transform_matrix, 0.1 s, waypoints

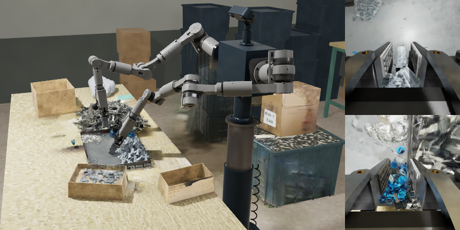R 589 -308 75, -9 0 -100, 0 -100 0, 28. L 604 -78 23, 51 -15 -85, -28 -96 0, 27. Camera 942 1674 845, -32 -88 -34, -94 35 0
right matrix: 0.996 -0.005 -0.089 0.589 -0.004 -1.000 0.004 -0.308 -0.089 -0.003 -0.996 0.075; gripper: 0.028
left matrix: 0.815 -0.279 0.509 0.604 -0.238 -0.960 -0.145 -0.078 0.529 -0.003 -0.849 0.023; gripper: 0.027

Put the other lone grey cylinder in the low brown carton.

right matrix: 0.996 -0.001 -0.093 0.589 -0.001 -1.000 0.005 -0.308 -0.093 -0.005 -0.996 0.075
left matrix: 0.814 -0.265 0.516 0.604 -0.226 -0.964 -0.140 -0.078 0.535 -0.003 -0.845 0.021; gripper: 0.028
